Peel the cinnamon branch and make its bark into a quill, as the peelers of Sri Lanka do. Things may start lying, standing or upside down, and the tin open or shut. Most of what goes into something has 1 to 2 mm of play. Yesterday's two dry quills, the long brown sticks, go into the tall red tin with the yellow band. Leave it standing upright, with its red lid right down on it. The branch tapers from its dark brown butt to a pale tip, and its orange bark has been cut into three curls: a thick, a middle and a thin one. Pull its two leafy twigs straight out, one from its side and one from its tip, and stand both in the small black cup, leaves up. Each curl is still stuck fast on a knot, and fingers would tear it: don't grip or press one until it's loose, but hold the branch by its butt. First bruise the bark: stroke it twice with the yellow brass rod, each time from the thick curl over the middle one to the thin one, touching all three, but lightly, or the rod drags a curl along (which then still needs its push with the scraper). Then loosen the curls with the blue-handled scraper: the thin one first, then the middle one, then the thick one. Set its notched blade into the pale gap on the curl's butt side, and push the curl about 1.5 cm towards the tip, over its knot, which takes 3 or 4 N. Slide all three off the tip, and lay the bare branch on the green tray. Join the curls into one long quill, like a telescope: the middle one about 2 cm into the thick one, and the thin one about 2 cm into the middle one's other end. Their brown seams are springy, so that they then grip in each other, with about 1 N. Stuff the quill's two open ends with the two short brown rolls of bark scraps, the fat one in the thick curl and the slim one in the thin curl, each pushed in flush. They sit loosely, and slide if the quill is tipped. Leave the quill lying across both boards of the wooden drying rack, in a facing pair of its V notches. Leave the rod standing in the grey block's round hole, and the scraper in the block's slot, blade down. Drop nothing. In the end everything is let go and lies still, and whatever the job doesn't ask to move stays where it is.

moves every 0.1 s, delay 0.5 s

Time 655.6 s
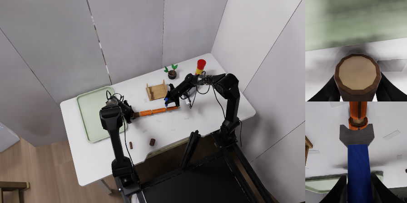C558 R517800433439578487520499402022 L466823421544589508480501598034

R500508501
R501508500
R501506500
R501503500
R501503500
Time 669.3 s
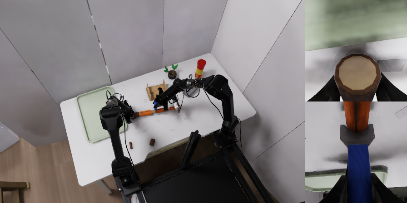C558 R499803428438578488520501402022 L466823421544589508480501598034

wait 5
R499497500
R498494500
R489488498
R480483496
R467484494
R459489490
R458495489
R470500491
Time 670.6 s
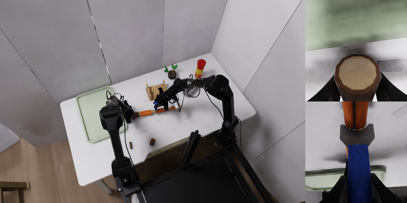C558 R500802428438578488521501402022 L466823421544589508480501598034

R475502493
R477502495
R477502495500501500490
R479502495
R482502495
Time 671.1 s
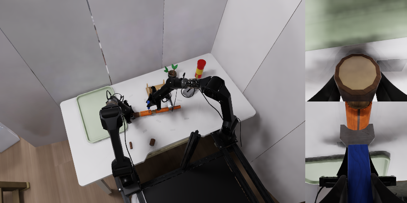C558 R489797427438577488521502402022 L466823421544589508480501598034

R484502497
R486502497
R489501498
R489502497
R488503497
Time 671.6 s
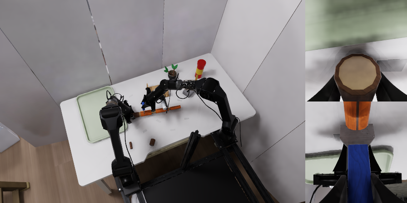C558 R481797425438578488521501402022 L466823421544589508480501598034

R488504497
R491503498
R493502498
R495500499
R495500499
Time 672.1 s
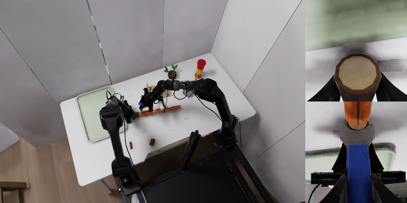C558 R477797424438578488520501402022 L466823421544589508480501598034

R495500499
R495500499
R494500499
R495500499
R497501499
R498501499
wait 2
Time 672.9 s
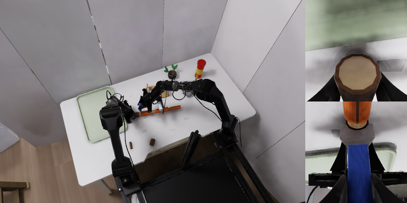C558 R475798424439578488520501402022 L466823421544589508480501598034

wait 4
R499499502
R499499502
hold
hold
hold
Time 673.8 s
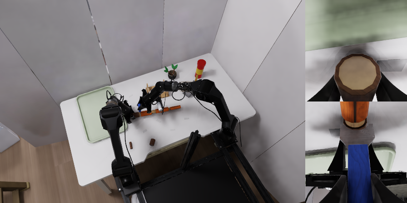C558 R474799423439578488520501402022 L466823421544589508480501598034

R500502501
R500503501
R501505500500500501490
R501506500
R501508499500499501490
R502509499
R503510499
R503509499500499501490
R503506499
R502504499
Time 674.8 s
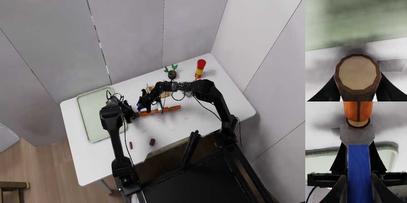C558 R474799423438577489520502402022 L466823421544589508480501598034

R502503499
R503503499
R503503500
R503503500
R503503499
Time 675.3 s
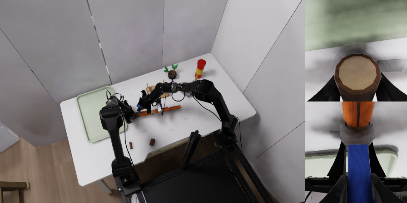C558 R474802423437577488522503402022 L466823421544589508480501598034

R503503499
R503503500
R503503499
R503503499
R502503500
R502503500
R502503499
R502503499
R503503500
R503503500
R502503500
R503503500
R503503500
R502503500
R503503499
R503503499
R502503500
R503503500
R504503500
R505503500
R508503501
R510503502
R512503502
R514503503
R514503503
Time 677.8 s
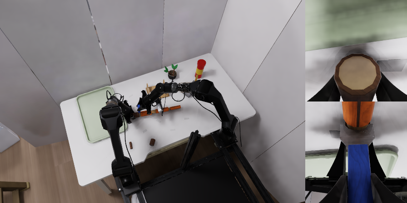C558 R474802423437576488522503403022 L466823421544589508480501598034

R514503503
R514504504
R515504505
R515504506
R515504506
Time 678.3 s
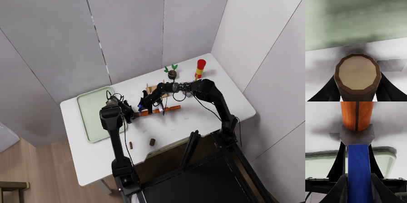C558 R475802423436576488522503403022 L466823421544589508480501598034

R514504506 L498500501
R512504506 L498500500
R512504506 L497500501
R512504506 L497500501
R511504506 L497500500
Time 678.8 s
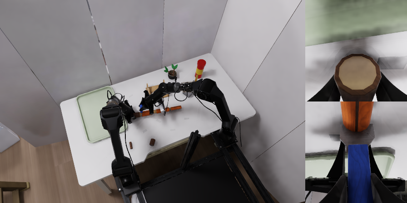C558 R477802423436576488522503402022 L467823421544589508481501598034

R510504505
R510504505
R510504505
R509504505
R509504504
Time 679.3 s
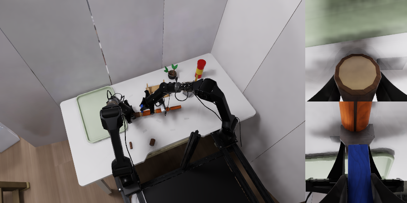C558 R478802423436576488522503402022 L467823421544589508480500598034

R507503503
R506503502
R506503502
R506503502
R506503501
R506503501
R506503502
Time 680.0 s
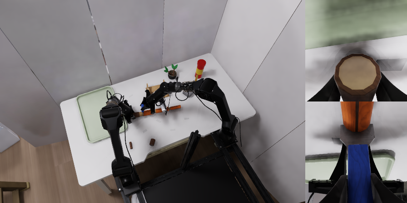C558 R479802424436576488521503402022 L467823421544589509480500598034

R506503501
R506503501
R506503502
R505503502
R505503502
R505503501
R505503501
R505503501
R505499501
R504495501
R507487504499502498490
R511478506498504499490
R520473511498507500490
R528473515498509500490
R524480512497508500490
R527484512497509500490
R531487513497510500490
R535487516496512501490
R536488519496513501490
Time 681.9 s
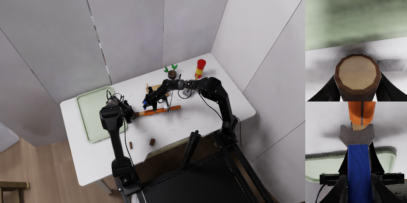C558 R484796427436577491516502401022 L466823421544589508480501598034

R536489520496514502490
R535490519497514502490
R535491519497514502490
R535492520497513502490
R536493521497514502490
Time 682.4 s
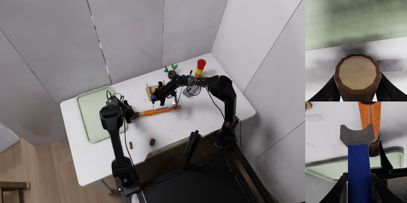C558 R498791434436577498502500400022 L466823421544589508480501598034

R536494521497514502490
R536494520497513502490
R535494520497513502490
R535495520497513502490
R535496518497512502490
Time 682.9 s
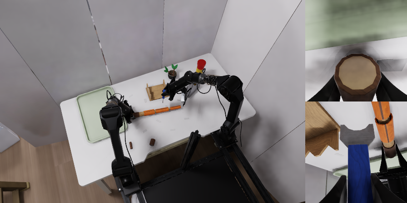C558 R514788443437577507483496402022 L466823421544589508480501598034

R535497518497512503490
R535498518497512503490
R535500518497512502490
R534501518497512502490
R534503518497512502490
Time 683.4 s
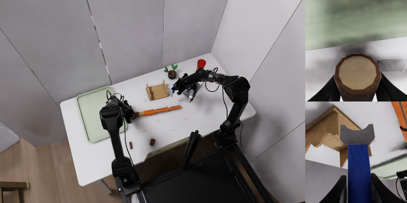C558 R529787452439577517465493406022 L466823421544589508480501598034

R532504517497511503490
R527505515497510503490
R517505510498507502490
R512508507497505502490
R509510506497504502490
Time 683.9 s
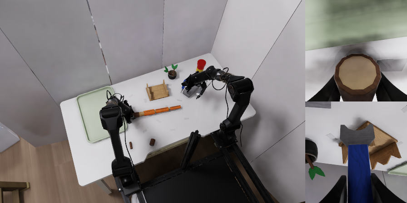C558 R548788461443577527447490416022 L466823421544589508480501598034

R509510507498504502490
R507509506498504502490
R503506504499503501490
R500506503
R498507503
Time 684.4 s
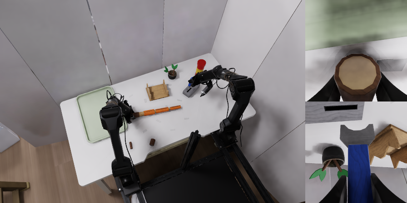C558 R558790467445577533437488424022 L466823421544589508480501598034

R497509503
R497509502
R496508501
R496507501
R496505501
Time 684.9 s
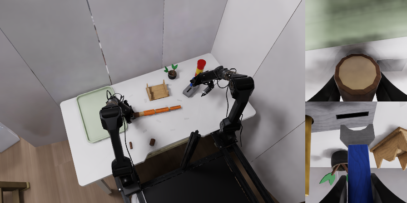C558 R561793469446577534434487426022 L466823421544589508480501598034

R496503500
R496502499
R496501499
R496501499
R496501499
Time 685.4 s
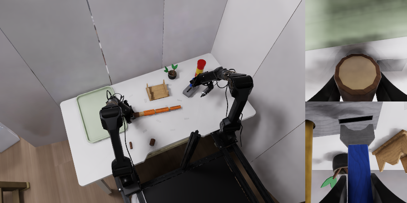C558 R561796470447577534434487426022 L466823421544589508480501598034

R496501499
R496501499
R497501499
R498501500
R498501500
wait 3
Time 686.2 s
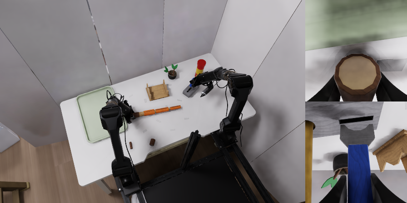C558 R561796470446577535433486427022 L466823421544589508480501598034

hold
R498501500
R498502499
R499503499
R499504499
R499505499
R499506499
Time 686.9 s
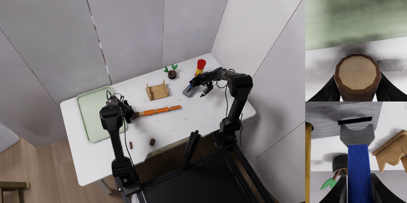C558 R561797470446577534433486427022 L466823421544589508480501598034

R499505499
R499504500
R499502501
R499502501
R500500502
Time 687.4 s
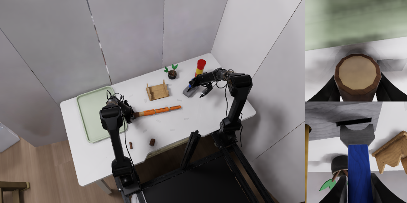C558 R560798470446577534433486427022 L466823421544589508480501598034

R501499503
R503498504
R504497505
R503497506
R504497506
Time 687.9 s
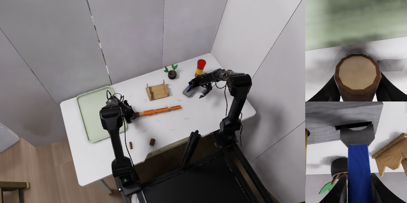C558 R560799470446577534433486427022 L466823421544589508480501598034

R503497505
R502496504
R502497503
R502498503
R501500502
R501502502
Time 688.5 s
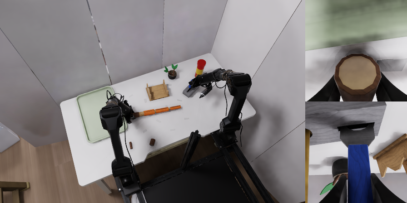C558 R560800470446577534433486427022 L466823421544589508480501598034

R501503502
R501504501
R501504500
R500504500
R500503500
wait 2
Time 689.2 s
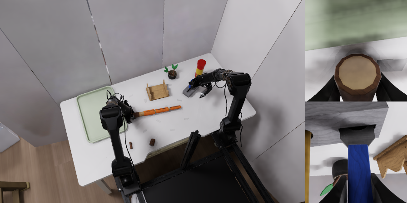C558 R560801471446577534434486426022 L466823421544589508480501598034

hold
hold
hold
R500501500501501499490
R499502499502501498490
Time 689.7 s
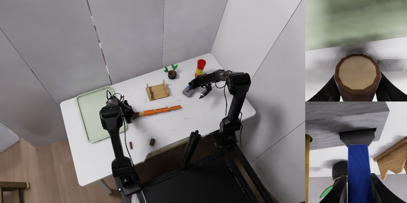C558 R560802471446577534434486427022 L466823421544589508480501598034

R499503498503501496490
R498503497504501495490
R497503498505500495490
R498503498504500496490
R498502499504500497490
R498502499503500498490
hold
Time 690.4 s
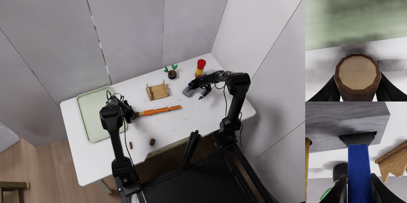C558 R560803470448578536432488427022 L466823421544589508480501598034

hold
hold
hold
R500499499500499500515
R500499499500500500515
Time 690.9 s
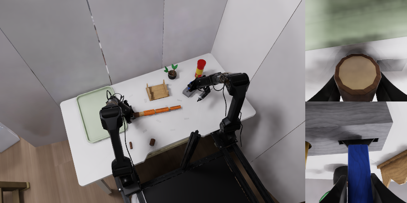C558 R559805470452579539432495427022 L466823421544589508480501598034

R500499499500500500510
hold
hold
hold
R502494497
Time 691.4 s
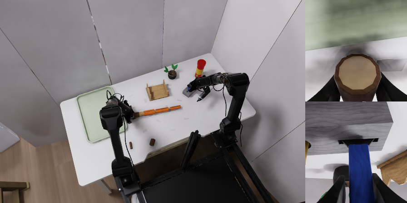C558 R559805470453579540432496427030 L466823421544589508480501598034

R505490496
R509482492500499500500
R512476488500498500500
R511473486501494499500
R509474485502490497500
R502480487504485494506
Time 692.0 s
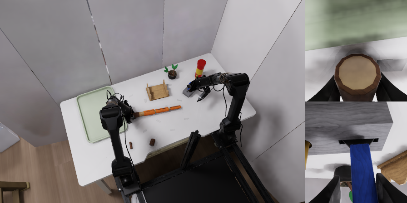C558 R559805469453579540432496427035 L466823421544589508480501598034

R497485490506482493506
R493488493507480492505
R491489495508479492500
R489492495509477491500
R490494495510476491500
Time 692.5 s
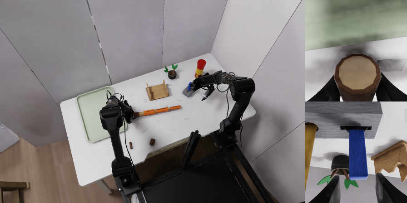C558 R562795465452578539438501422036 L466823421544589508480501598034

R490497495510476491500
R490499495510476491500
R490500495510476492500
R490502495509476492500
R490503495509476492500
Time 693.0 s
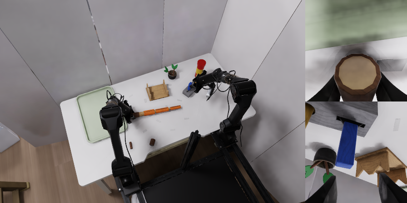C558 R560792462451581534461514409042 L466823421544589508480501598034

R490504495509476492500
R491505495509476492500
R491505495509476492500
R491504495509475492500
R491504494509475492500
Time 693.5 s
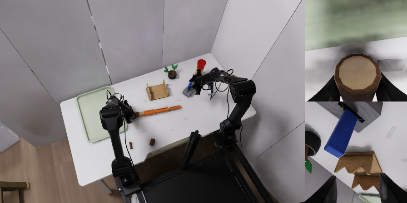C558 R556792460450582529492529405042 L466823421544589508480501598034

R491504494509475492500
R491505494509476493500
R492505495509476493500
R492504495509475493500
R492504495509475493500
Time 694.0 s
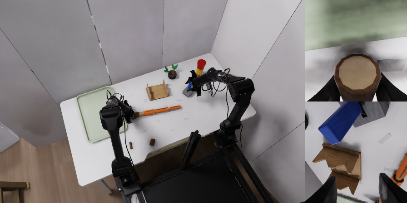C558 R552793457451584523525539412042 L466823421544589508480501598034

R492504495509475494500
R493505494509475494500
R493505494509475494500
R493504494509475494500
R492504495509475494500
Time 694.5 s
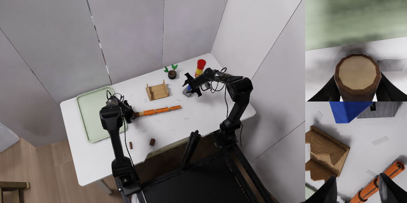C558 R549795454452586518554546430042 L466823421544589508480501598034

R493504495509475494500
R493505495509475494500
R493505495509475495500
R493504495509475495500
R494504495509475495500
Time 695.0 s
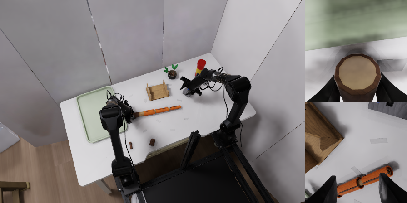C558 R546797451453587513577548457042 L466823421544589508480501598034

R494504495509475495500
R494505495508475495500
R494506495508475495500
R494506495508475495500
R495507496509474495500
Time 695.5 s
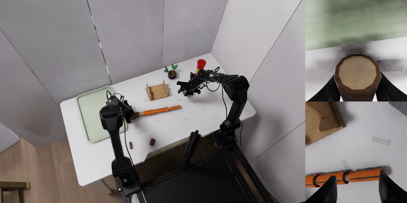C558 R543798448455589508588545490042 L466823421544589508480501598034

R495507496509474496500
R495508496509474496500
R494507496508475496500
R494507496508475496500
R495507497508475496500
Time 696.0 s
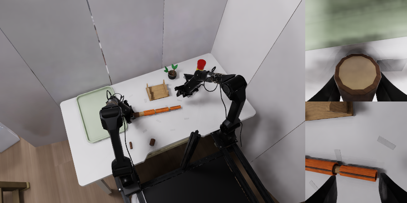C558 R540801445458591504589540524042 L466823421544589508480501598034

R495507497509475496500
R495508496508475496500
R495508496508474496500
R495507497508474497500
R495507497508474497500
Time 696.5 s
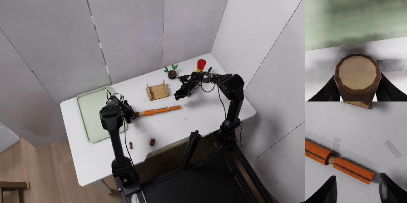C558 R538804443462592500577531556042 L466823421544589508480501598034

R495507497508475497500
R495507497508475497500
R495507497508475497500
R494507498508474497500
R494507498508474498500
